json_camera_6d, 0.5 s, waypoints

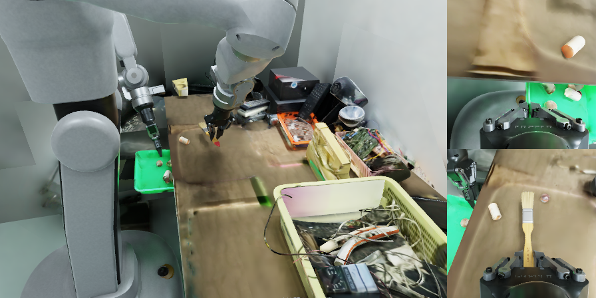R -31 -36 1073, -19 54 82, 92 -20 34, 17. L -226 19 1199, 33 95 1, 16 -4 -99, 5. Camera 600, 0 -84 -54
{"right": {"position": [-0.031, -0.036, 1.073], "rotation": [-0.350, -0.820, 0.454, 0.917, -0.201, 0.343], "gripper": 0.017}, "left": {"position": [-0.226, 0.019, 1.199], "rotation": [0.932, -0.324, 0.164, 0.160, -0.040, -0.986], "gripper": 0.005}}

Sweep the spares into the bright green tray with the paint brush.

{"right": {"position": [0.029, -0.069, 1.126], "rotation": [-0.348, -0.817, 0.460, 0.921, -0.208, 0.329], "gripper": 0.000}, "left": {"position": [-0.226, 0.019, 1.198], "rotation": [0.932, -0.324, 0.164, 0.160, -0.040, -0.986], "gripper": 0.000}}
